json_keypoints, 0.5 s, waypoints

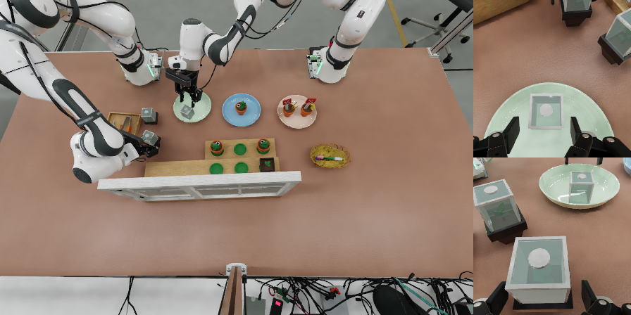R 426 -402 45, -66 29 -69, 41 91 0, 86. L 234 -234 83, 44 -24 -87, -49 -87 0, 64. Camera 823 26 935, -33 -2 -94, 0 100 -2
{"right": {"points": [505.6, -437.2, 127.9, 405.0, -450.6, 44.8, 447.9, -353.9, 44.6]}, "left": {"points": [181.6, -205.1, 187.0, 213.5, -270.8, 83.0, 254.6, -197.7, 83.2]}}

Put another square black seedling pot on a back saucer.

{"right": {"points": [505.5, -437.1, 128.5, 412.9, -432.5, 45.5, 439.3, -372.3, 45.4]}, "left": {"points": [181.7, -205.1, 187.1, 213.5, -270.8, 83.0, 254.6, -197.6, 83.2]}}
